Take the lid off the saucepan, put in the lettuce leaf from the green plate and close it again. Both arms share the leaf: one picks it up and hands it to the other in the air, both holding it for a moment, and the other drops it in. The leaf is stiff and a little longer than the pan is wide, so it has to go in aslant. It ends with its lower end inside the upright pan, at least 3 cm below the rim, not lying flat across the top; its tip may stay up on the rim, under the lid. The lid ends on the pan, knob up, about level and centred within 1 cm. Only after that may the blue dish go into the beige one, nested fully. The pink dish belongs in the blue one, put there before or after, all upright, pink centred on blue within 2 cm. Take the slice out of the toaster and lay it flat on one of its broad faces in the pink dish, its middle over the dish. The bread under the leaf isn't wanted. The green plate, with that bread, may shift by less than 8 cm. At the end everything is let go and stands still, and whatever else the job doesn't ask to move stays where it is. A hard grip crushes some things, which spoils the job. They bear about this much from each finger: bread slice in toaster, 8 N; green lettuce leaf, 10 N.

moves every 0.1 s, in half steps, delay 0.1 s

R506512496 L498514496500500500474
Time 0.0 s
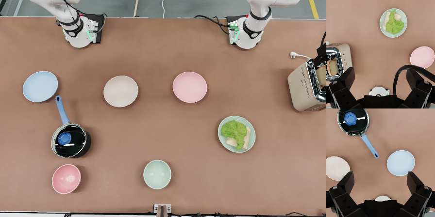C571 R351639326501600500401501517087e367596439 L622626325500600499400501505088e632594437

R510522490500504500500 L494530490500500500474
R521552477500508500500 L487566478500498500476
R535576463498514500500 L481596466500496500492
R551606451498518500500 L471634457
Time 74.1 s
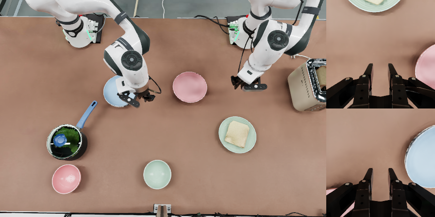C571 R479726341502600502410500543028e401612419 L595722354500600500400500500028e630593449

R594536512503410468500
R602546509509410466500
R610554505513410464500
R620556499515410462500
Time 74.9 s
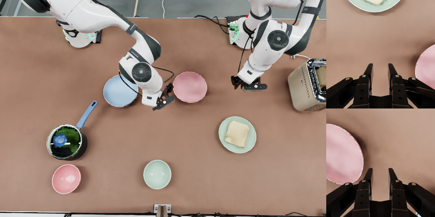C571 R505735347524596517418529450028e404624406 L595722354500600500400500500028e630593449

R596562504517450474500
R570558504516470482500
R550552505512484490500
R534536501510494494500
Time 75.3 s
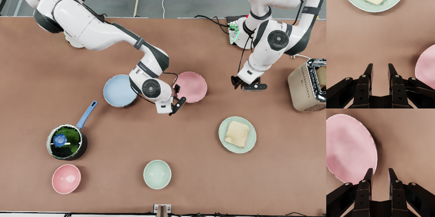C571 R517743349528591529437540434028e408638398 L595722354500600500400500500028e630593449

R522522499508496498500
R516512498506498498500
R512508498506498498500
R510510498506500500500
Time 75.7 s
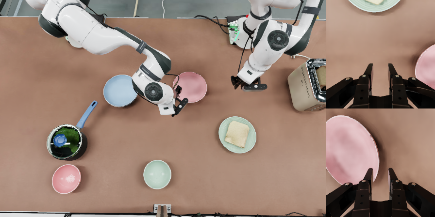C571 R519746349529591530439542433028e410642397 L595722354500600500400500500028e630593449

R510510498506500500500
R510510498
R512506494
R508502494
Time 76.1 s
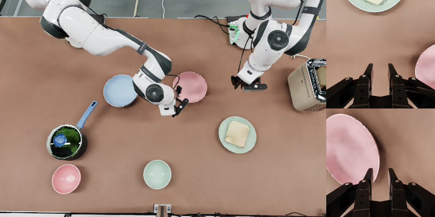C571 R519747350529590532439543433028e411643397 L595722354500600500400500500028e630593449

R506498496
R502496498
R500494500
R498496502
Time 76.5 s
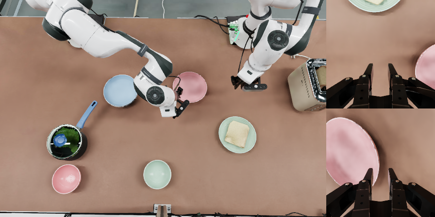C571 R520747349529590532439544434028e411645396 L595722354500600500400500500028e630593449

R496498502
R496498502
R496498502
R496498502
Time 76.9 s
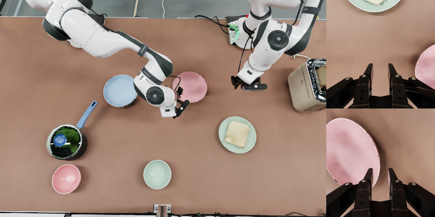C571 R521747349530590533439544434028e412645396 L595722354500600500400500500028e630593449

R496498502
R496498502
R498504504
R502512508
R508530518
R515544524
R521558529
R527568527
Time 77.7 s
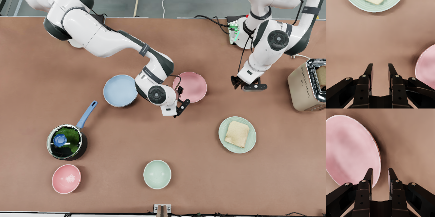C571 R521750351528590533439543433028e413646397 L595722354500600500400500500028e630593449

R525562521
R520552514
R514536506
R510522498
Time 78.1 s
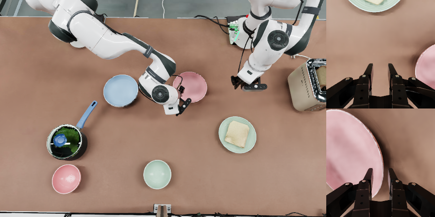C571 R524757355528590533440543433028e415649397 L595722354500600500400500500028e630593449

R510514496
R510510494
R510510496
R510510496
R510510496
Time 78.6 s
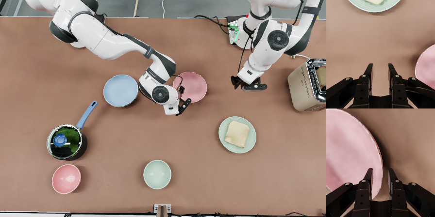C571 R524758355528590533440543433028e415650397 L595722354500600500400500500028e630593449

R508510498
R506510500
R504506502
R504502502500500500472
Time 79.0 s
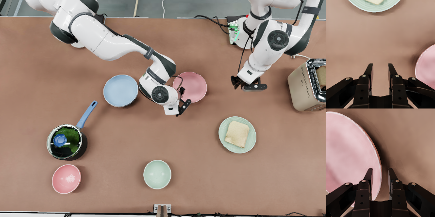C571 R524760355529590532439543433028e416650397 L595722354500600500400500500028e630593449

R502496500500500500472
R502496500500500500473
R500496498500500500490
R498496496500500500494
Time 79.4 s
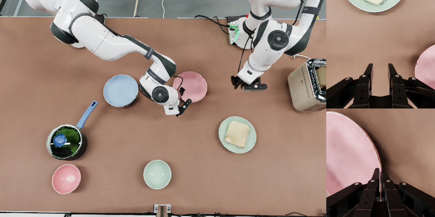C571 R525760355530590532440544433006e416651397 L595722354500600500400500500028e630593449

R498496496500500500494
R498496496500500500494
R498498496
R498498498
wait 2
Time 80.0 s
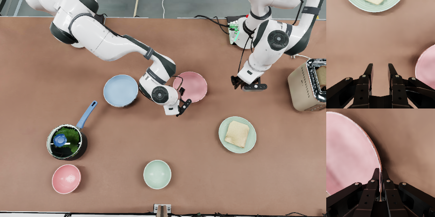C571 R525759355530590532440544433006e415651397 L595722354500600500400500500028e630593449

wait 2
R498494502
R498488502
R498464500
R498442500
R492412500
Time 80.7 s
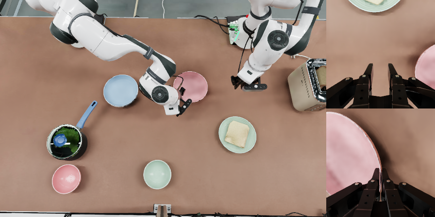C571 R526758355531590532440544434006e415650397 L595722354500600500400500500028e630593449

R486390502
R462388503500488504494
R440396501500480504494
R402426500502464504494
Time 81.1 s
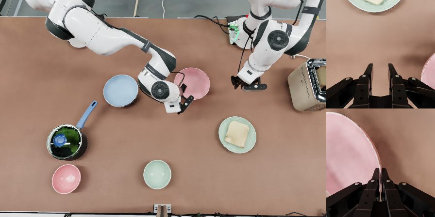C571 R525744353530590533441544433006e413644397 L595722354500600500400500500028e630593449

R372454495500450502494
R346480494500440502494
R332494496502434500494
R328498498502430500494
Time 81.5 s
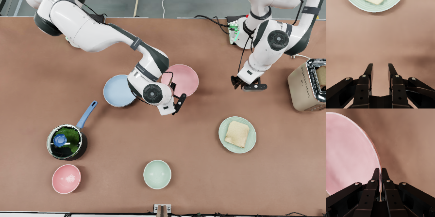C571 R509737350521590539456544422006e406639396 L595722354500600500400500500028e630593449

R328496502502428500494
R330492502502426500494
R332490504502426500494
R332488504502426500494
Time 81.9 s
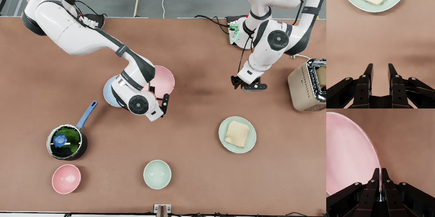C571 R484738346506590544484545412006e398636394 L595722354500600500400500500028e630593449

R332488504502428500494
R344494508502434500494
R356498510502438500494
R388504517502452500494
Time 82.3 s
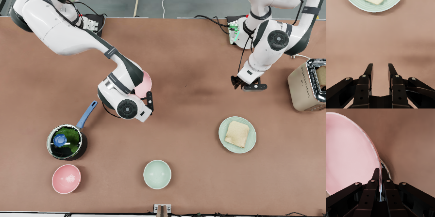C571 R462738343491590544514545412006e392632394 L595722354500600500400500500028e630593449

R414506520502462500494
R447506523502474500494
R467506521502482500494
R480502518502488498494
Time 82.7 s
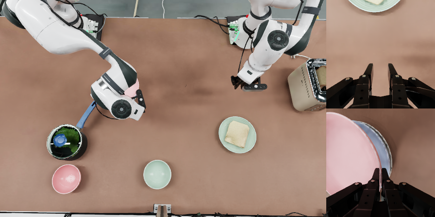C571 R451740342484589543527545415006e389629395 L595722354500600500400500500028e630593449

R484498516500490498494
R486496514500492498494
R486496514500492498494
R486496512500492498494
R486496512500492498494
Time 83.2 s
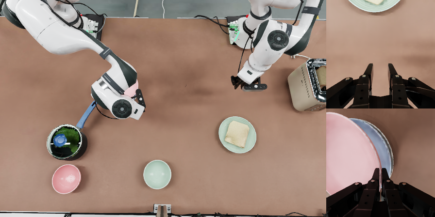C571 R450740343483589543528546416006e389629395 L595722354500600500400500500028e630593449

R486496512500494498494
R488496508
R490496506
R496498502
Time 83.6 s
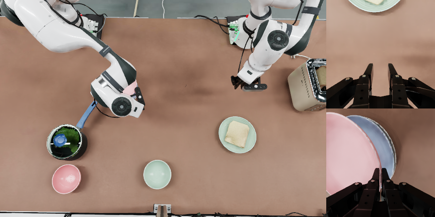C571 R449740344482589542531545417006e388627396 L595722354500600500400500500028e630593449

hold
R506502502
R508502502
R508502502
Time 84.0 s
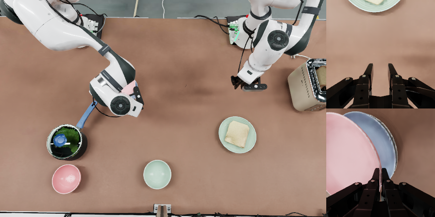C571 R448740344482589541531545416006e388626397 L595722354500600500400500500028e630593449

R508500502
R506502500
R504502500
R504502498
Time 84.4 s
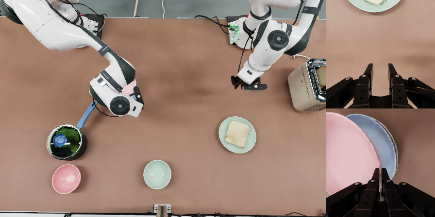C571 R448740345483589542531545417006e388626397 L595722354500600500400500500028e630593449

R504502498
R504506498
R504510498
R504522498
R504532498500498500494
R504542498
R504546500498498500494
